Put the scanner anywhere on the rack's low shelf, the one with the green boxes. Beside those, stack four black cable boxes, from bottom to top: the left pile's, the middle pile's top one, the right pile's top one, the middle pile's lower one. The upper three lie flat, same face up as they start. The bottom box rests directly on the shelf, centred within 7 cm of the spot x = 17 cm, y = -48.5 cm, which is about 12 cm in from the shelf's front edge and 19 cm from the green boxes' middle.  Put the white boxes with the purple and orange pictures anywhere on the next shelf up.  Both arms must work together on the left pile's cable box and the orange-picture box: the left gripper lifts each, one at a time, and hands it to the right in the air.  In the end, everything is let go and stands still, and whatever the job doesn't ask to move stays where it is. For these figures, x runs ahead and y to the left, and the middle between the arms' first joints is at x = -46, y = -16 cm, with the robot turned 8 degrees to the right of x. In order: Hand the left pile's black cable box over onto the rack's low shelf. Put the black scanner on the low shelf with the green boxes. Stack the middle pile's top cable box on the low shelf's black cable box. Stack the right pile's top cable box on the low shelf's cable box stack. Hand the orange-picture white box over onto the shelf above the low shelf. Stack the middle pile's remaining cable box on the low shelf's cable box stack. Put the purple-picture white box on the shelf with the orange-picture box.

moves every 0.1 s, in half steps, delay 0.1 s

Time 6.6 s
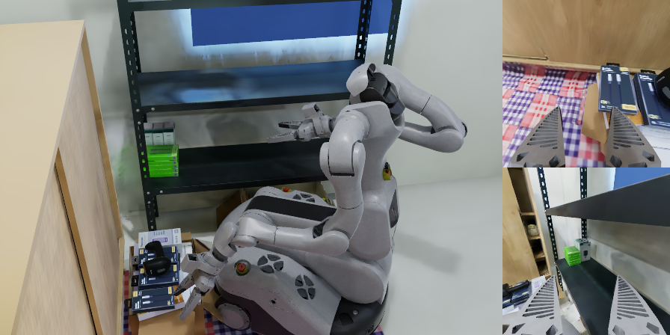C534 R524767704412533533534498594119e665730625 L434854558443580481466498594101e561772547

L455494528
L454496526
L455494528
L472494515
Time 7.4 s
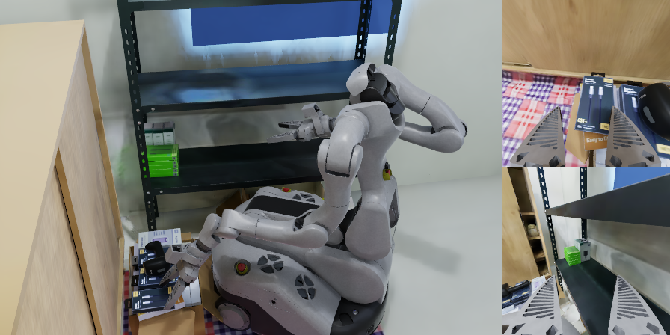C534 R524767704412533533534498594119e665730625 L422854567443580481466498594101e548771553

L484496508
L487496505
L487498505
L489498504
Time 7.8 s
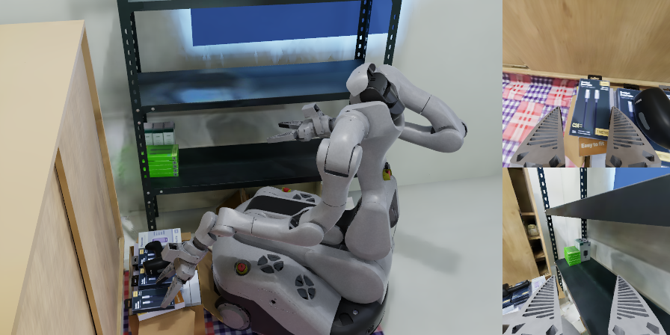C534 R524767704412533533534498594119e665730625 L420853568443580481466498594101e545770554

L489498504
L491498504
L494498500
hold
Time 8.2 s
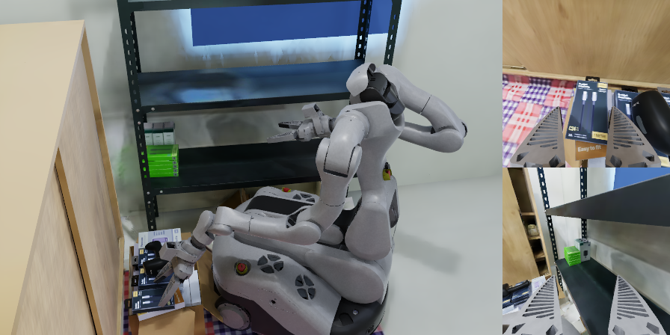C534 R524767704412533533534498594119e665730625 L418853570443580481466498594101e543770555

hold
hold
hold
hold
hold
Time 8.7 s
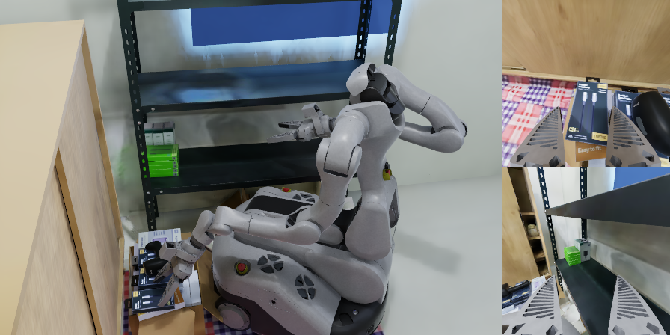C534 R524767704412533533534498594119e665730625 L418853569443580481466498594101e545770553

hold
L526504507501512502500
L546506512501522502500
L548512503500520500500
L532516500500510500500
L520516503502506499500
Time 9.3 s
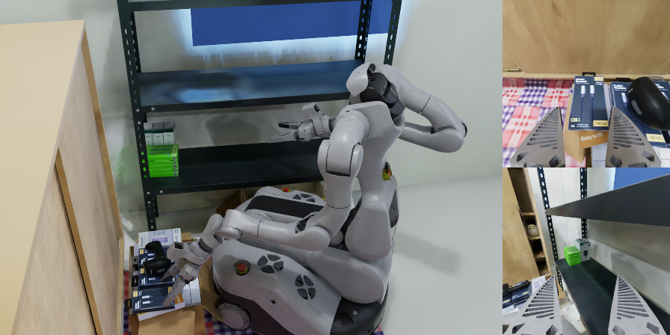C534 R524767704412533533534498594119e665730625 L424854571440579487477498597101e550771549

L510516505
L503516501
L503518503
L503518501
